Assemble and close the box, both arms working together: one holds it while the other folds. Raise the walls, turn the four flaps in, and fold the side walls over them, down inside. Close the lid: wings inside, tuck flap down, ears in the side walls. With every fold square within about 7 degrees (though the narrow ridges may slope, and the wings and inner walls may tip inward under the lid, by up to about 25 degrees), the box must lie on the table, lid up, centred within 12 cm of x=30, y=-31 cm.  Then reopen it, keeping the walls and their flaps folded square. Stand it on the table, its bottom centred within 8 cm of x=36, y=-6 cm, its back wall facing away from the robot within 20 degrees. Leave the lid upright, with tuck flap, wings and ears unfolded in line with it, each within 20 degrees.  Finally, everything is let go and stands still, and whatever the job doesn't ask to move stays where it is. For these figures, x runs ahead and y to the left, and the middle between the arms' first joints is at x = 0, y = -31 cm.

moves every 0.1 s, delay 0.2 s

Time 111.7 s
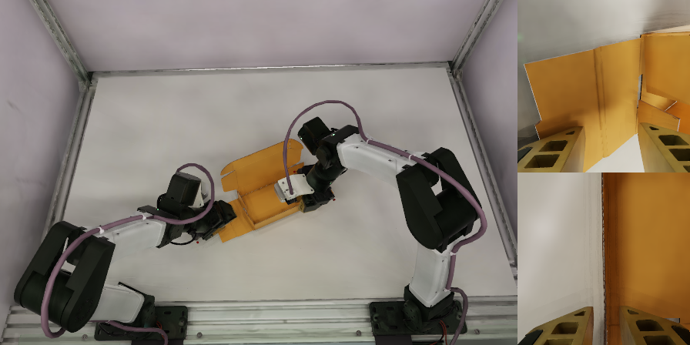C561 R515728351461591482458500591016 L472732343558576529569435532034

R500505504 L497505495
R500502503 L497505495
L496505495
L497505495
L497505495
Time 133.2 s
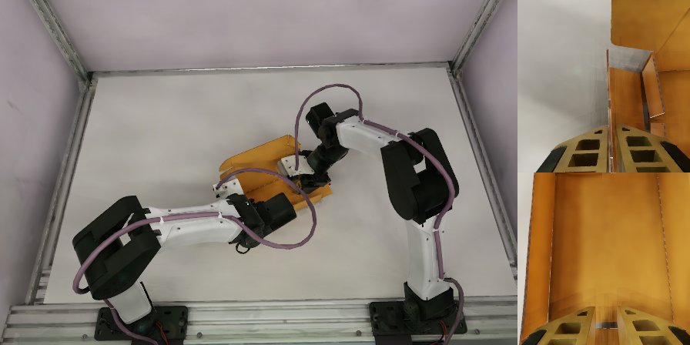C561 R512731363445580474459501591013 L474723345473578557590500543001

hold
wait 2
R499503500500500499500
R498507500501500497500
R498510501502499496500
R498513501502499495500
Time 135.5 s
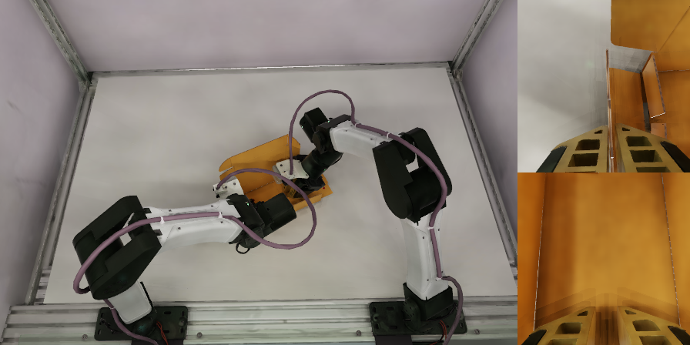C561 R509734362445579474458501591013 L474724345473578557590501543001

R506508500501500496500
R506508500501500496500
R506508500501500496500
R506508500501500496500
R506507500501500496500
R506507500501500496500
R506507500501500496500
R506507500501500496500
R506507500501500496500
R506507500501500496500 L502497501
R506507500501500496500 L505494502500499499500
R506507500501500496500 L508491504
R506507500501500496500 L510489505
R506507500501500496500 L513488506
R506507500501500496500 L514488507
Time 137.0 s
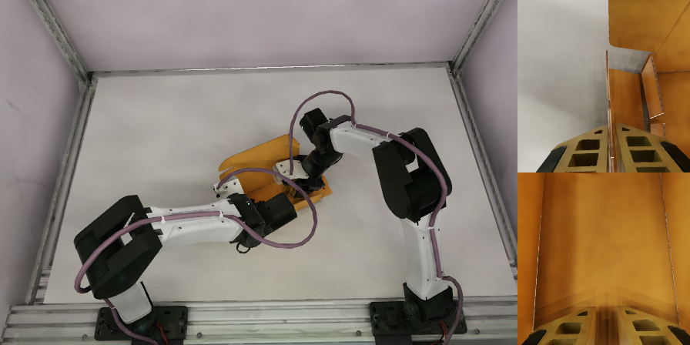C561 R509735362445579474458500591013 L474723345472578556590501543001

R506507500500500496500 L515490507
R506507500501500496500 L517491507
R506507500501500496500 L518492508501499497500
R506507501501500496500 L519494508501499497500
R506507500501500495500 L516495507501499496500
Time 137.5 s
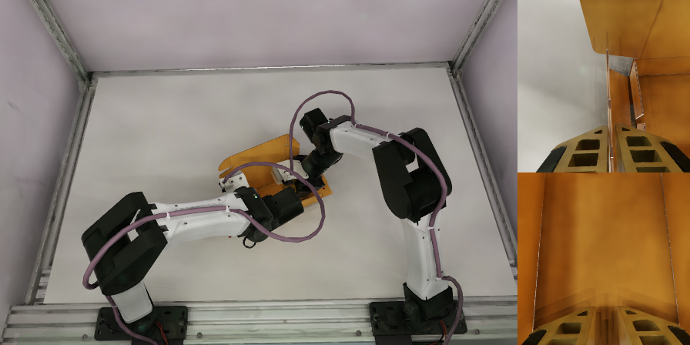C561 R509735362444579474458500591013 L477721347471578555590503543001

R506507500501500496500 L512497505501499496500
R506507501501500496500 L509498503501499497526
R506507501501500496500 L508498503501499497526
R506507500501500496500 L508498503501499497517
R506507501501500496500 L509496503501499496500
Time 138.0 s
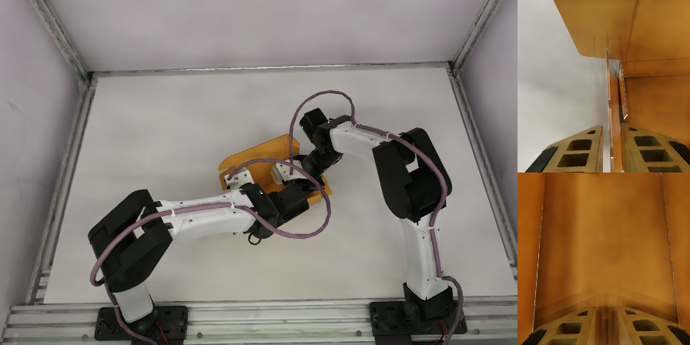C561 R509735362444579475458500591013 L479720348471578555590503543017

R506507501501500496500 L508496503502499496500
R506507500501500496500 L507497502501499497500
R506507500501500496500 L505489498501499498508
R506507500501500496500 L506479495500500498508
R506507500501500495500 L505471490499500500511
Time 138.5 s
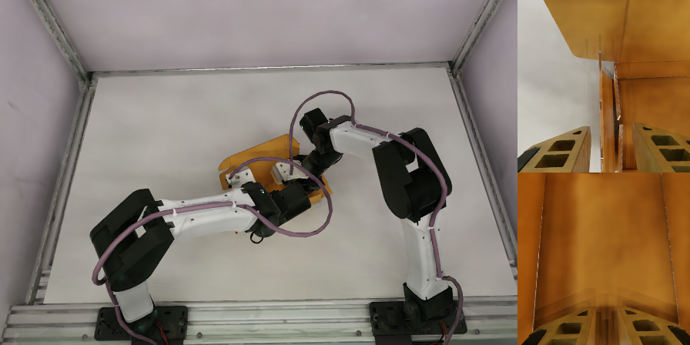C561 R509735362444579475458500591013 L481719349472578556590501544027

R506507500501500495500 L501468485499500501507
R506507500501500496500 L496475486
R506507501501500496500 L491484488498500503500
R506507501501500496500 L489489492
R506507500501500495500 L491489495
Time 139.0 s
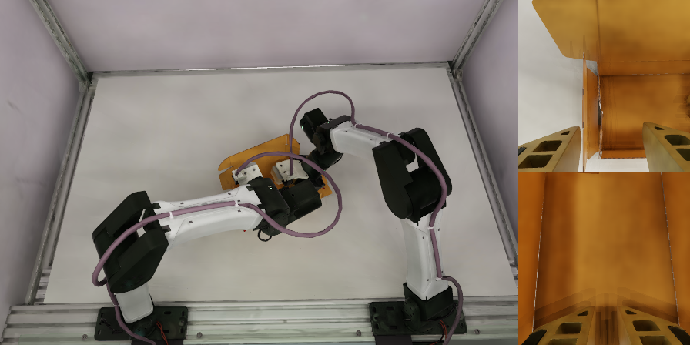C561 R509735362444579475458500591013 L485712347474578557590498544039

R506507500501500496500 L494489496
R506507501501500496500 L495489496
R506507501501500496500 L496490497
R506507500501500496500 L498492498
R506507500501500496500 L499496498
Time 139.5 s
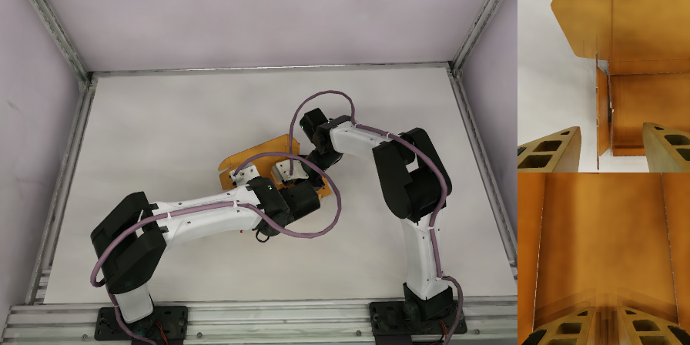C561 R509735362444579475458500591013 L483711346472578556590501544039

R506507501501500496500
R506507500501500496500
R506507500501500495500
R506507500501500495500
R506507500501500495500
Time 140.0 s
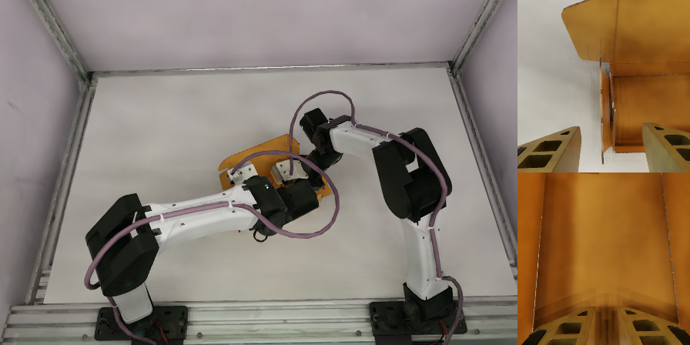C561 R509735362444579475458500591013 L483709346472578556590501544039

R506507501501500496500 L486503495500501499500
R506507501501500496500 L472504490500502498500
R506507501501500496500 L474504491
R506507501501500496500 L481503495
R505507501501500496500 L488506498
R506507501501500496500 L489516498
R506507501501500496500 L492519500
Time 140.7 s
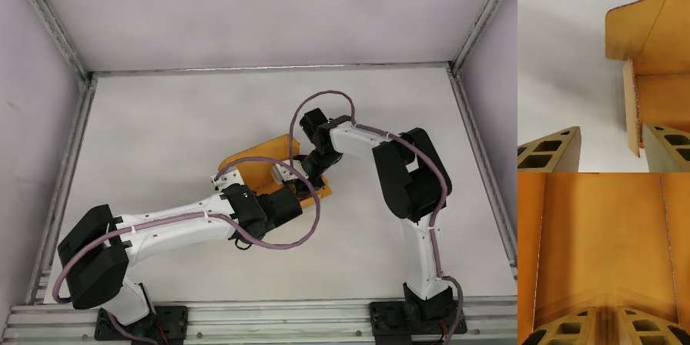C561 R509735362444579475458500591013 L476708342475578557591498542039

R506507501501500496500 L500520505
R506507501501500496500 L504520507
R505507501501500496500 L510519509
R506507501501500496500 L514520511
R506507501501500496500 L515522511
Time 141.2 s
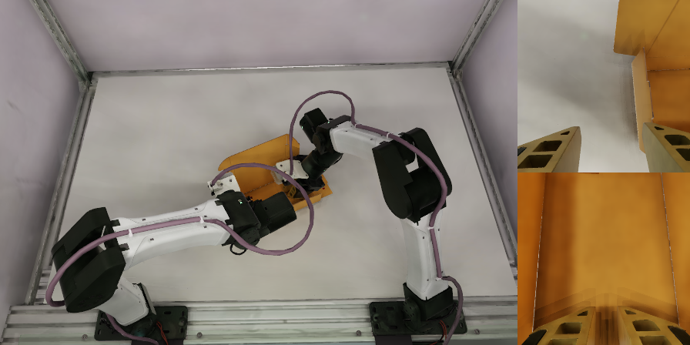C561 R509735362444579475458500591012 L474711341476578558591497542039

R506507501501500496500 L517519512
R506507501501500496500 L517519517
R506507501501500496500 L516522520
R506507501501500496500 L516526520
R506507501501500496500 L517527518
